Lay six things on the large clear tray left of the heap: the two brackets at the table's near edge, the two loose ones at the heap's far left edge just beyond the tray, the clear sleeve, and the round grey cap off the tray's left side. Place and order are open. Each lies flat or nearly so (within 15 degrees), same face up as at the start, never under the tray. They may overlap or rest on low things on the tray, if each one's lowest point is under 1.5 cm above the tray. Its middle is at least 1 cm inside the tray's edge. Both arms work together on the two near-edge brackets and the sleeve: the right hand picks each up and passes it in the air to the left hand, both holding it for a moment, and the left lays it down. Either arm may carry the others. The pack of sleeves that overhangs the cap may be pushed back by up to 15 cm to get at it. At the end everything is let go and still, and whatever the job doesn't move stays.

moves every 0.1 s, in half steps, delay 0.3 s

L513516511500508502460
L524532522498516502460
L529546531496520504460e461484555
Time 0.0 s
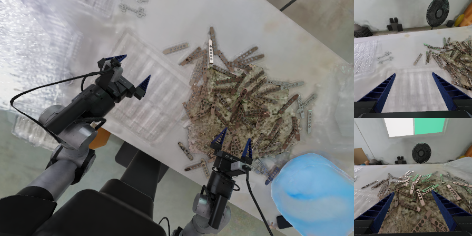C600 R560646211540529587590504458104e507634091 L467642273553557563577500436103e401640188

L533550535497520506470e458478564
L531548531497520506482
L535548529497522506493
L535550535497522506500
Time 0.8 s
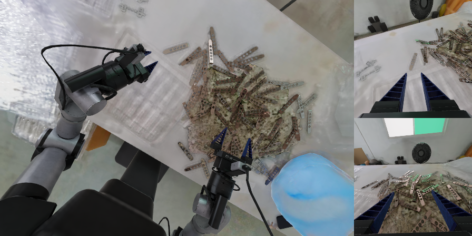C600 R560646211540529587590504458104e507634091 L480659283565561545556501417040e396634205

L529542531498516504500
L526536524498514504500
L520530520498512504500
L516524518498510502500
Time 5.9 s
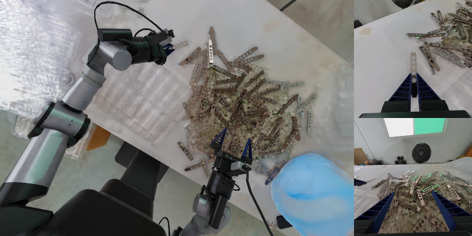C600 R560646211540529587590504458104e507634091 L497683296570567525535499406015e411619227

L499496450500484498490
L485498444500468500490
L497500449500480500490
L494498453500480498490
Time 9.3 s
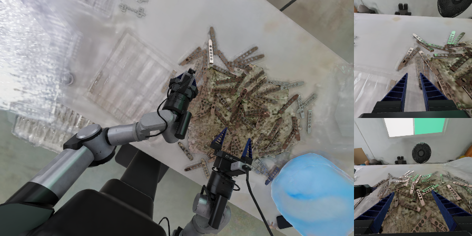C600 R560646211540529587590504458104e507634091 L515679270532563571591499459036e430631205

L514500505500498500500e513476529
L514498505e513472535
L511496509504498502500
L512500505
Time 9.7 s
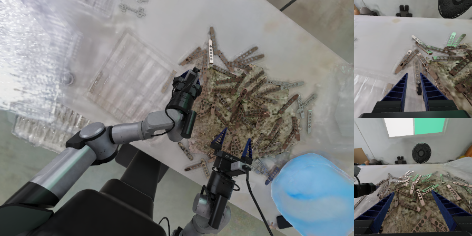C600 R560646211540529587590504458104e507634091 L519679272531562572592499461036e434628207

L512500505
L510500505e508480521
L504500500e504484520
L500498504
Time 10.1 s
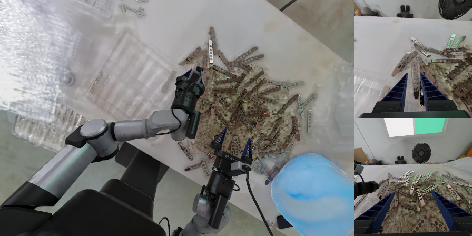C600 R560646211540529587590504458104e507634091 L521678273530562573592501462036e437624211

hold
hold
hold
hold
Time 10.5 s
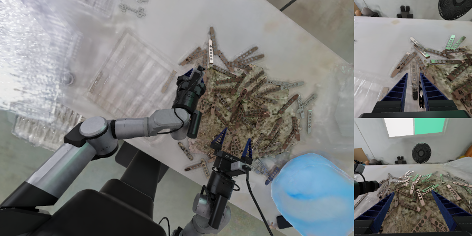C600 R560646211540529587590504458104e507634091 L522678273530562573592501462036e438622213

L502520504500502498494
L503540508500506498494
L497548510
L495544508500504502500
L498536504e509490507
L498530502e511488507
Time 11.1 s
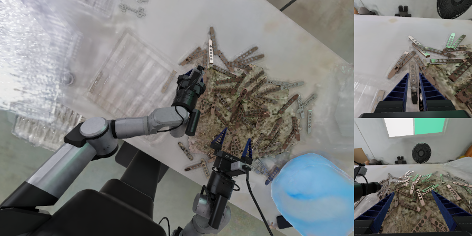C600 R560646211540529587590504458104e507634091 L523683274533561572591499459031e438622213

L498514504502500502470
L498506502500500502470
L498502500500500500483
L498502500500500500486
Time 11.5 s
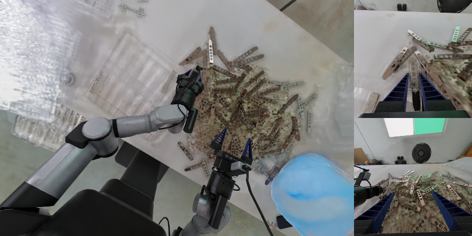C600 R560646211540529587590504458104e507634091 L523690275533562571591499458024e440621213

L498502500500500500486
L498502500500500500486
L498484500
L498466500
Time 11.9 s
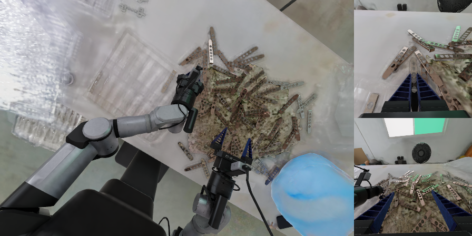C600 R560646211540529587590504458104e507634091 L523690275533562571591499458015e440621213

L504460500
L504464498
L502478500
L502490502e501490512
Le503490510
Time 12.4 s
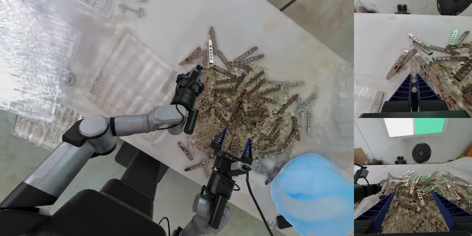C600 R560646211540529587590504458104e507634091 L522685275533562571591500458015e438620215

L502494502
L502496500
L502496500
hold
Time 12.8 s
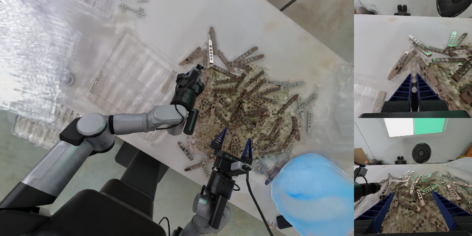C600 R560646211540529587590504458104e507634091 L522683275533562571591500458015e437619217

hold
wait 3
R498504496495504506460 L478500482500504500490
R495508489489508513460 L455498462500508500490
R495502489489510515460 L442502450500510502490
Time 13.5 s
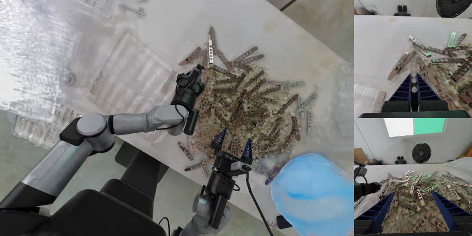C600 R560646211540529587590504458104e507634091 L522683275533562571591499458015e436619218

R495500491489512515466e518506520 L447500447500512500490
R495504491489512515478e530502519 L446500449500510500490
R492500497491504507491 L463500464500508500490
R493504491489508513500 L465506465500508500490
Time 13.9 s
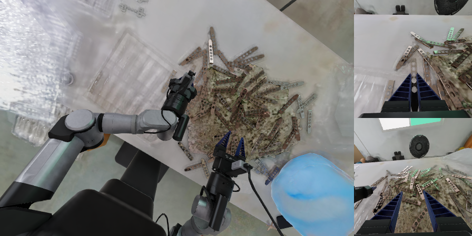C600 R559648209542540582587509451052e506636094 L514682268537561570589500454015e425623220

R491508485484514521500 L454514460500510500490
R495500493489510513500e536500527 L461518466498506502490
R493500493489510515500e548496528 L483524484
R487510485480514520500 L495532493
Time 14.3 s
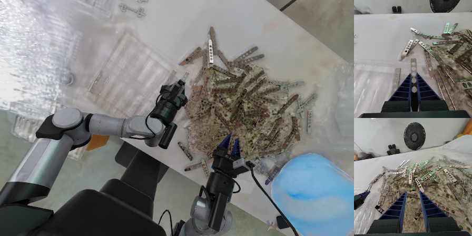C600 R557650206542552574582513444037e511636099 L505682260541561568586500448015e414625220

R485506487480516524500 L492530495500500500518
R487506487482516524500e542494562 L494512497500500500518
R487510485482518524500e551486555 L498502500500500500514
R487510485478516524500
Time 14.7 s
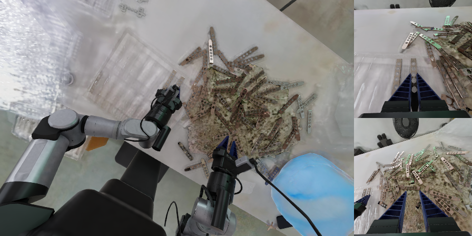C600 R555652203541567562574516435037e518637108 L501687257542562567585500447016e410627219

R483510486478516524500 L498476500
R487508485480518524500 L498448498
R490516473480520520500e625410497 L498438482500512498510
R488514477488526517500e560446504 L493446463500524500510
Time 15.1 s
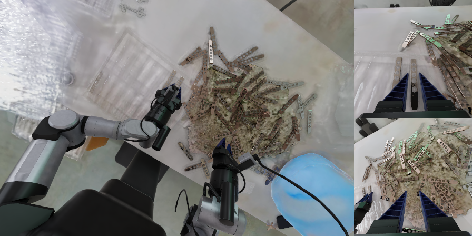C600 R551655200533582547561520423037e528633119 L501687257542562567585500447032e409627219

R476516478495528516500 L483472448500532502506e441488509
R476516478497530514500 L484488438500536500500e436490502
R472516475499532516500e517484494 L478498434498536500500
R472514475499532516500e517482494 L480496434498536502500
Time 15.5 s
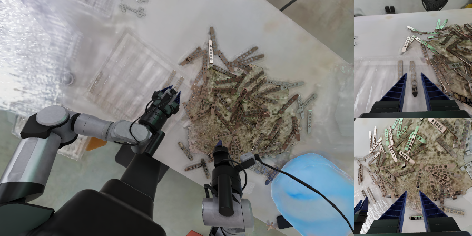C600 R548658196526591533543520412037e549619119 L499677252549562562578501438041e403623222

R470514477499532516500 L480498432498536502500
R468514479499532516500 L480496432500538500500
R466516477498532518500e505496494 L478498432500538502500
R466516477497530516500e505494490 L478498434498538502500
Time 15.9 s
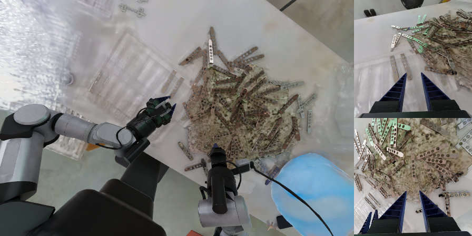C600 R542661191522594526517523404037e551617118 L495676239563562547560500420041e391619224

R466516477497532516500 L480496434498538502500
R464516477499532516500 L480496436500536502500e467470507
R464516477498532518500e498502482 L480494434500536500500e471472505
R464516477498532518500e502496480 L478496434498536500500
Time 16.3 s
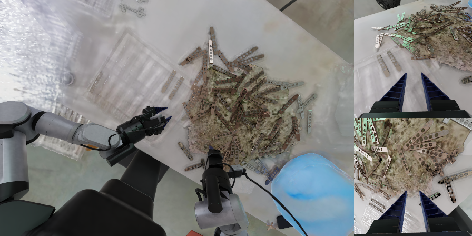C600 R536664186517597520490522403037e551617117 L491675225572563528535500406041e382612227

R466516475499532516500 L478498436498536502500
R464516475498532518500 L480496438500536502500
R464514477498532518500e496500478 L484496452500528500500
R466514479499534516500e504492476 L489496467500520500500
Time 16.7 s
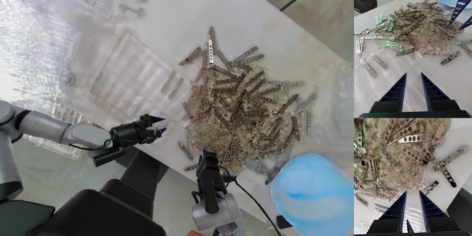C600 R529667182509598516465518408037e550618114 L487674212577564507510500400041e377605229

R468514477497532516500 L495500484500510500500
R468514477497528516500 L500500496
R477508486499518510500e508488481 L500500500
R483506490501516508500e520478484
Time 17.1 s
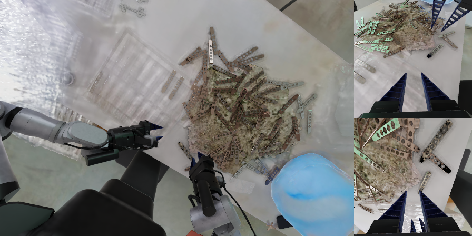C600 R521670177500599514441511420037e549619109 L484674203576564494492500400041e376600232

R485506489499514506500
R483508486497514508500
R485506491499512506500e513484489
R488504495499510506500e519476492
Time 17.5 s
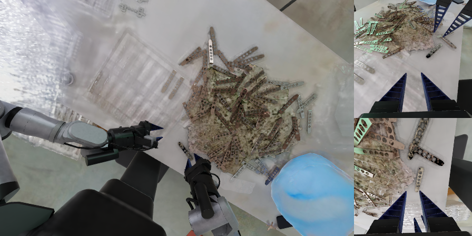C600 R517672174495599514429506430037e549617105 L484674203577564493491499400041e376600232

R491504491500506504500
R491504493500508504500
R489506491499510506500
R492504497500506504500e512486497
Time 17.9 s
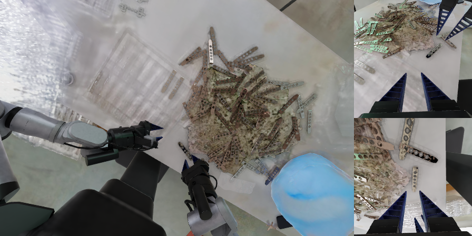C600 R514673173491599514423502436037e551615102 L484674203577564493491500400041e376600232

Re514484501
hold
hold
hold
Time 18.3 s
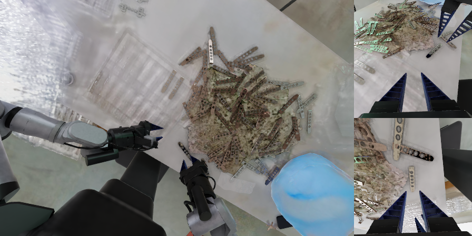C600 R513674172489598514420500440037e551614101 L484674203577564493491500400041e376600232

R500526502
R498552504
R496564502
R496562502
R498550500
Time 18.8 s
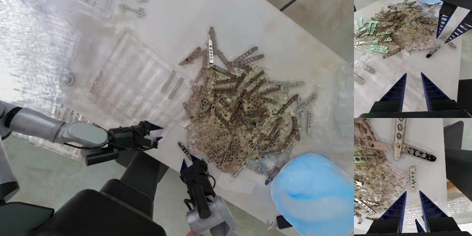C600 R513677173490598514420501440037e551614101 L484674203577564493491500400041e376600232

R498540496
R500522498500500500464
R498508498500500500464
R498502500500500500479
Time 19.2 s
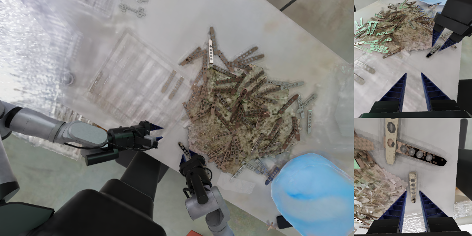C600 R512688173489598514420500440037e548618100 L484674203577564493491500400041e376600232

R498502498500500500486
R498500498500500500486
R500500498500500500486
R500480498
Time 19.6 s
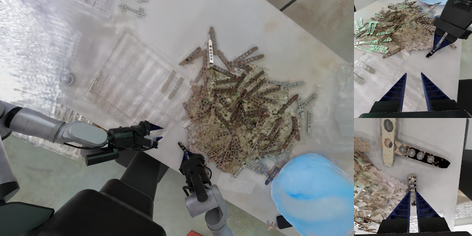C600 R512690173490598514420500440015e547618099 L484674203577564493491500400041e376600232

R500460500
R501452506
R503456506
R504474504
R504490504
hold
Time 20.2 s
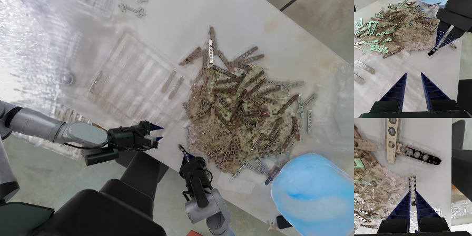C600 R512683172489599513420499440015e548617100 L484674203577564493491500400041e376600232

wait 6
R497498512500492500490
R492498523500482500490
R489498535500470500490
R486498541500464500490
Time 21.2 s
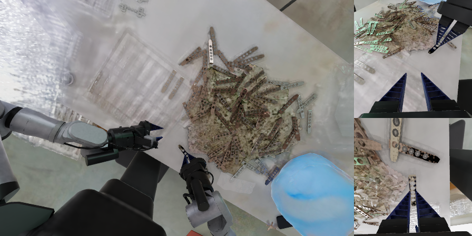C600 R512681173489598514421500439015e550616101 L484674203577564493491500400041e376600232

R488498547500464500490
R488498547498462500490
R488498547500462498490
R488498547500464498490
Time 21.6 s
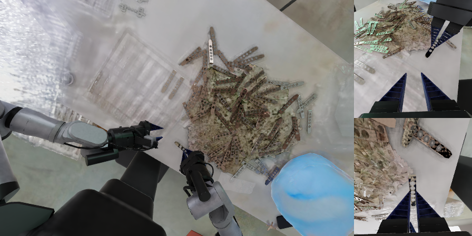C600 R510680180486598512436500423015e551617111 L484674203577564493491500400041e376600232

R486498543498464500490
R488498545500462500490e502480570
R490498545500464500490e500478568
R490498545500464498490
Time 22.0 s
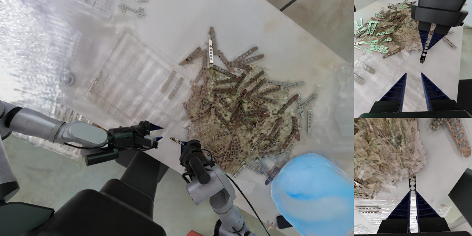C600 R507679190484598507460500409015e551616126 L484674203577564493491500400041e376600232

R491498535500472500490 L514508499
R494500524498480500490 L526516498
R497502512498490500490 L520510498
R498502504 L516510499
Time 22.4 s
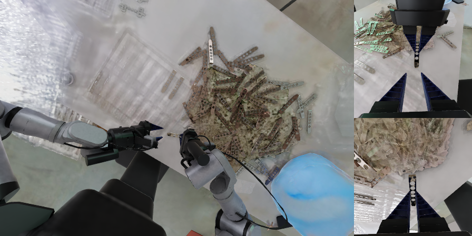C600 R505678199483598503485501401015e551613138 L484674203577564493491500400041e377600232

Re508488503 L520512498
Re510486505 L520512498
L516508499
L510504501
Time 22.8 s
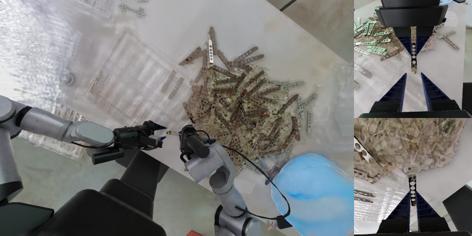C600 R504678201482598502491500400015e550612142 L489677202577564493491500400041e380604232

L508504501
L510506499
L512506499
L512506499
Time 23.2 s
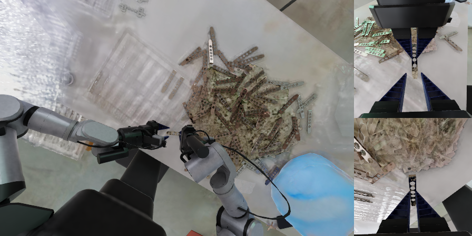C600 R504678201482598501491500400015e551610143 L491678202577564493491500400041e383606232

L510506499
L506504499500500502460
L502500500500500502460
L502498500500500500473
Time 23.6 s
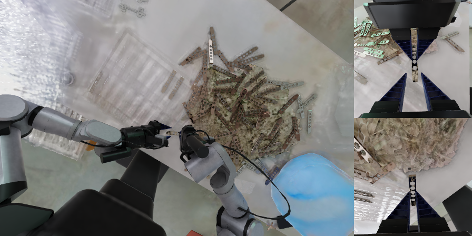C600 R504678201482598502491500400015e551610143 L493679202577564493491500400041e385607232

L502498502500500498486
L502498502500500500486
L502498502500500500486
hold
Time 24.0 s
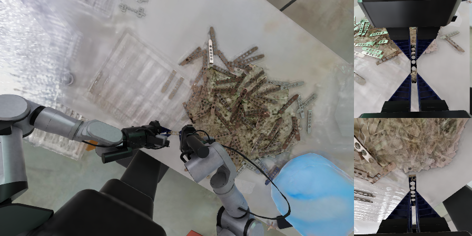C600 R504678201482598502491500400015e551610143 L494680201576564493491499400015e386607232

hold
hold
hold
R498500498500500500520
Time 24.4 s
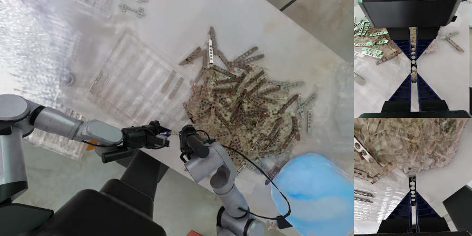C600 R504678201482598502491500400015e551610143 L494680201576564492491499400015e386607232

R498500498500500500520
R500500500500500500516
L498502496
L498502496
L498502496
hold
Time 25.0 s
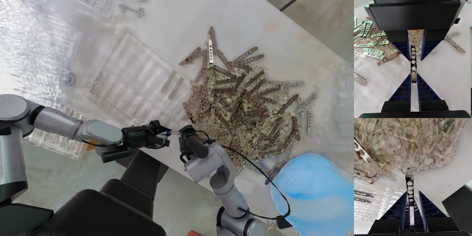C600 R504679200482598501492500400033e551610142 L494679202576564493491500400015e386607232

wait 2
R514480495 L478502504
R529462489500504500500 L457504510
R532470479500516498500 L449508531502494500490
R525488468500526498500 L453506548500490500490
R517500467500522500500 L462504547500490500490
R517502467500522500500 L467506553502488500490
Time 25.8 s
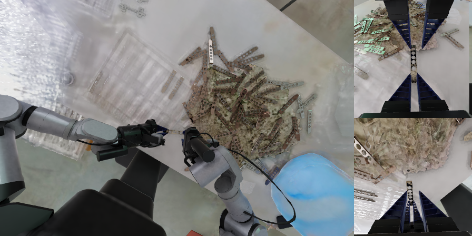C600 R508674199483598502488500401034e553608140 L488680204576564493491500400015e381605232

R520504462500528500500 L468506559500488500490
R517504463500522500500e517490447 L473508558500490500490
R518506457500526500500e516488439 L480516546500490500490
R523506448500534500500 L481528536500492500490
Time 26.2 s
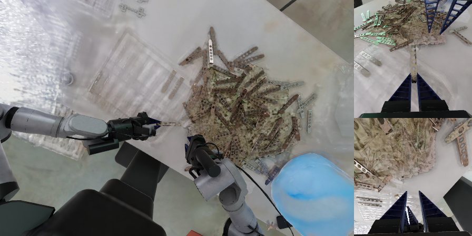C600 R512673193484599505470500405034e557607131 L481681213577564499499500400015e373601230

R527508442500536502500 L488534525
R527506444500536502500 L495534514
R527506442500538500500 L498520504502498500520
R525506444500538500500 L498508504502498502520
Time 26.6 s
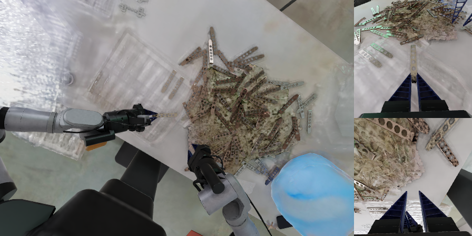C600 R517674184485599509449500414034e560605118 L477685222577564503504499400015e370600228

R525506444500536500500 L500500502500500500516
R527506444500536500500
R527504442498536500500 L498478500
R529504442498536500500e483466428 L500454500
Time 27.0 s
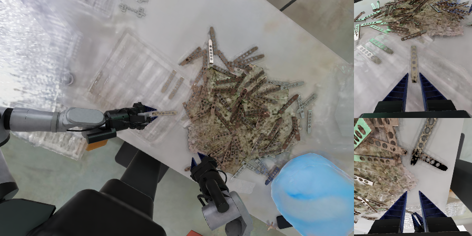C600 R523676173488598513427500432034e560600101 L476689223577564504505500400033e370602227

R532504439500530500500e480454430 L512446477500504500508
R534504435500522500500 L518456459500508500508
R536504433498520500500 L519460450500510498505
R522502458498512500500 L511474471500506500500
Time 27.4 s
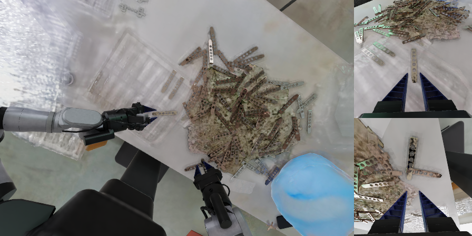C600 R530676162492598516412500453034e558592087 L476683223576564504505500400035e370599229

R511502471498506500500 L513486467498508500500
R510500479500506502500 L515490463500508500500e508514499
R510500477500506502500 L516488457500508500500e508518497
R510502481498506500500 L513490467498506500500
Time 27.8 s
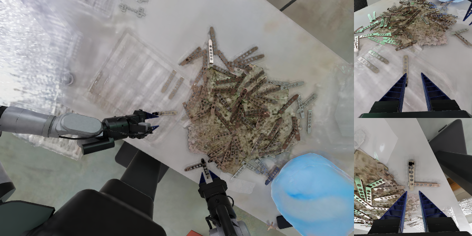C600 R536677152494598516407501463034e556580078 L479677215577564500500500400042e371597231

R508502483 L511492473500506498500
R505500490 L506496482
R501500494 L505496484
L505496486500502500500
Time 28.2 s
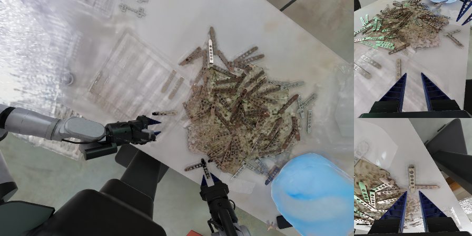C600 R538677149494598516406500467034e556575077 L482675208576564496495500400042e373599231

L505496484498504500500
L505496486
L505496484500504500500
L505496484
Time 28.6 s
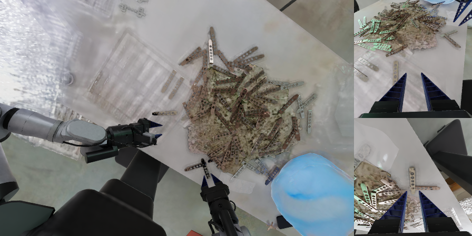C600 R538677148494599516406500467034e556574077 L483675205577564495493500400042e374601231

L503496490
L503498494
hold
hold
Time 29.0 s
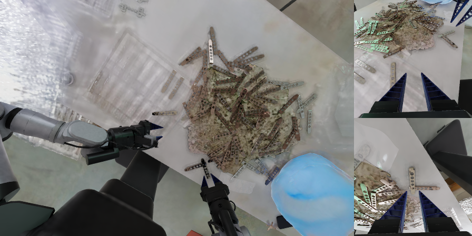C600 R538677148494599516406500467034e556574077 L484674203576564493492500400042e375601231

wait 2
R502522500
R502544500
R500552500
R500546500
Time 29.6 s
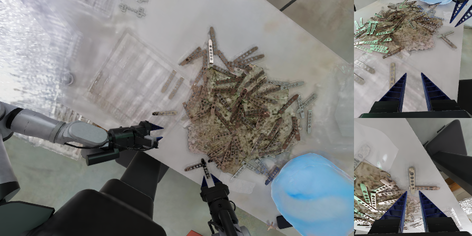C600 R538677148494599516406500467034e555575076 L484674203576564493491500400042e376601231

R502538500
R500532498
R500518498500498500467
R500508500500498500467
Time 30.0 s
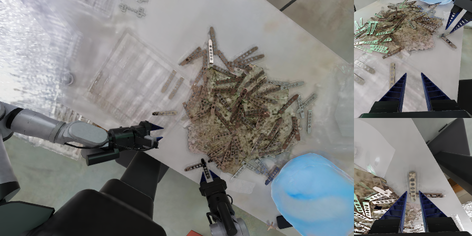C600 R538686148494599516406500467034e553584076 L484674203576564493491500400042e376601231

R500502500500500500481
R500502500500500500486
R500502498500500500486
R500502498500500500486
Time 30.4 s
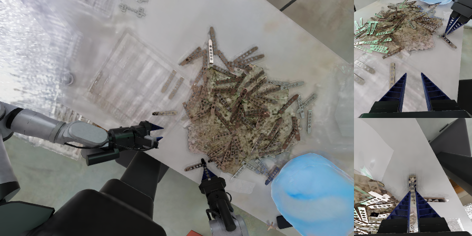C600 R539689148494598516406500466015e552587076 L484674203576564493491500400042e376601231

R500480498
R500460498
R500454504
R498458504e504468498
R498476502e500484496
